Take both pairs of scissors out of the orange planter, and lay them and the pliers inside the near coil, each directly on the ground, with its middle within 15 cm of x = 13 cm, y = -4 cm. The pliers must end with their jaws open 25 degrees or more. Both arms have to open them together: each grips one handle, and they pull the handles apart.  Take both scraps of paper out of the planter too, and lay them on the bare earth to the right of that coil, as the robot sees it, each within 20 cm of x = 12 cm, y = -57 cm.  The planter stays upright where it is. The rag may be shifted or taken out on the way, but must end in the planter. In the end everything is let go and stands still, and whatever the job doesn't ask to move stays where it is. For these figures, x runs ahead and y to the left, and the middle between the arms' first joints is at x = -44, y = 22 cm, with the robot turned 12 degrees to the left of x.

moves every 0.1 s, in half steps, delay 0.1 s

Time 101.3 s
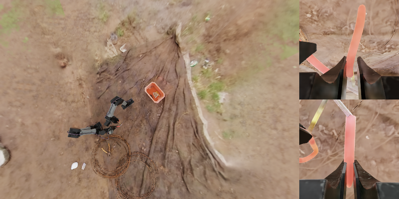C577 R382828219590535527519525405008 L385824235505599484561509579012

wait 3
L498502499500500500518
L498504499500500500518
L498502499500500500516
L506504502
L507488508
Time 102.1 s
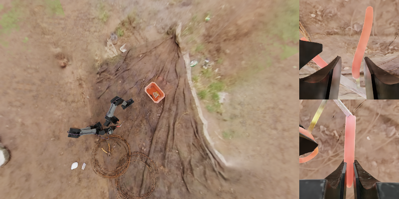C577 R382827219590534527519525405008 L384824234503598483560512579029

L507472511
L514440511503496497500
L523414513503490500500
R501508480503510503493 L569426491503468505500
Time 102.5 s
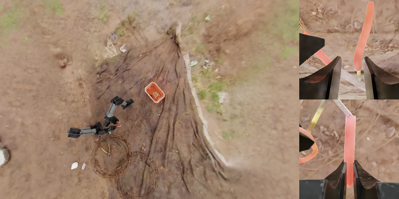C577 R382827219590534527519525405008 L383819234503599483560512579030

R505510463508518506493 L613448468504446511500
R512518430517534514493 L659478459508426512500
R520524398523550519493 L666496459512420514500
R527532368531566528493 L660510470513422518500
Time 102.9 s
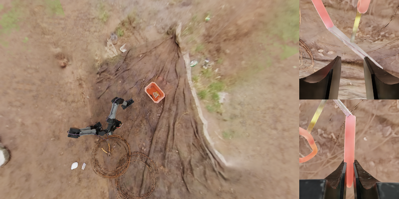C577 R383826214592533522512529405008 L401810224501598480534518592030

R522548351538574536493 L660514480512424520500
R510560341544580538493 L662512500509426520500
R496570333545588539493 L661512514506430521500
R479576334548588539493 L658514527505432522500
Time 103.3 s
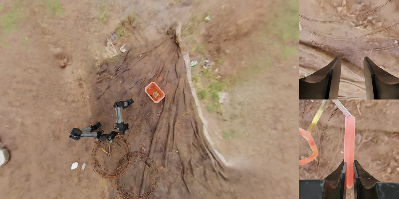C577 R389826192592539497479545413008 L430811217500598481491519598030

R468576338548588536493 L656512533502434522500
R456576338549590532493 L652514548501434521500
R444576340547592530493 L647516560500436523500
R429580343547592528493 L640516575498438522500
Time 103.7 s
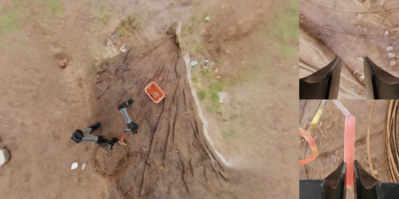C577 R388831166581550470443557441008 L460812220499597477455520587030

R419580345547592525493 L635516581495438522500
R403580350545594524493 L628518593494440521500
R392580354545594521493 L624516598494442521500
R384582360543596520493 L615516609492442519500
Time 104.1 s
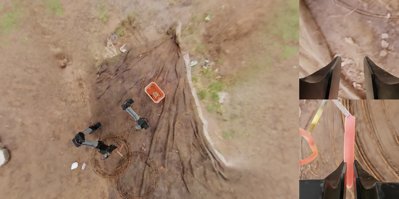C577 R380835140561561450424562483008 L487813233501596472427520565030

R376586364542596518493 L609514613491442518500
R389618395537580517493 L596514626489444520500
R404646428532566518493 L591512630488444518500
R430664472526542519493 L579512638488446518500
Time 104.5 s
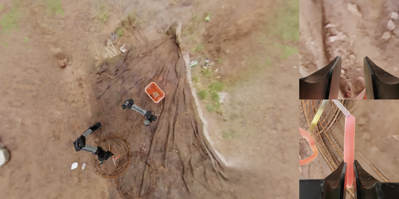C577 R367843117537570439425561525008 L509814252508594467410520538030

R453658495517526517493 L567512644488448518500
R471616497507514511493 L554514646485448519500
R479586491499512507493 L546514647485450519500
R478570492499510507493 L534520646483450517500
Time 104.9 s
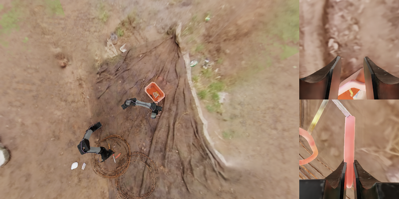C577 R362863116528577443426555538008 L527814280517592463402520505030

R475572496501510508493 L525524641485452516500
R472564500501508511493 L512528635483456515500
R470552502503508513493 L507528629484458513500
R470540502503508513493 L500530621483462512500
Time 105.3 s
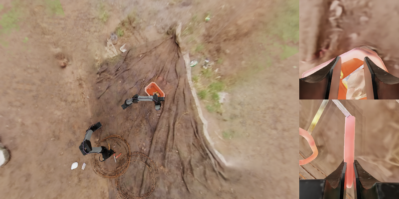C577 R363867115529576442427556538008 L533816302523590463403518482030

R469538503503508513493 L495530614484464510500
R469538503503508513519 L491532606484466507500
R469540503503508513519 L491530601485468506500
R469538506506508512516 L494528590486470504500
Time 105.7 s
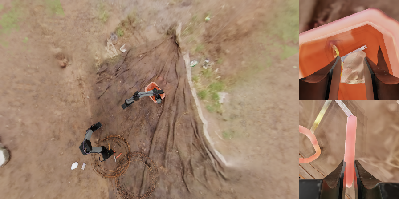C577 R363867114528575440427557538025 L533820325529588463409513460030

R471536510507506511500 L498530586486472504500
R477526512508504509500 L500528580486474502500
R483518512505502507500 L499524574486476502500
R489514514506500505500 L497522567487478503500
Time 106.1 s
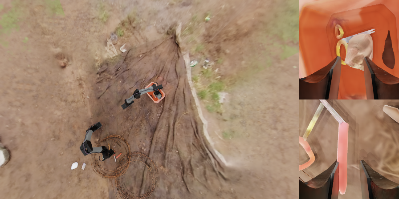C577 R361870114524576440426555540025 L533823339534587464415512449030

R490514515506500505500 L498520560489480501500
R490514515506500505500 L495520547489482504500
R490514515506500505500 L493520541488484506500
R492512514506500505500 L494518533489486504500
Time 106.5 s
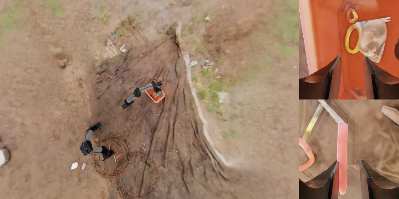C577 R360871114524576440426554540025 L535825351540585467421514440030

R494510511 L486520524487488507500
R498506506 L481520511487490510500
R499502504 L484518500488494508500
R499504504 L482516491490496510500
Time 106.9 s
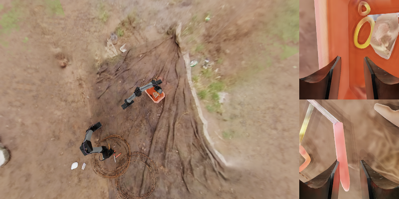C577 R360871115523578441426553541025 L536825356542584467423514437030

R499502504 L482516488490496510500
R499502504 L480516489490496510500
R499502504 L480516489490496510500
R500502503 L482516491490498510500
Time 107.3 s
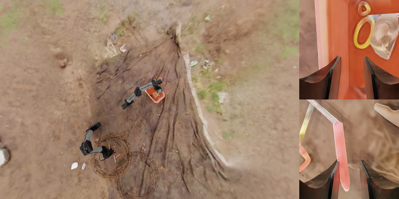C577 R360871115523578441426553541025 L535826355542584467424513437030

L483516492492498509500
L488514496495498506500
L493510499
L497506500
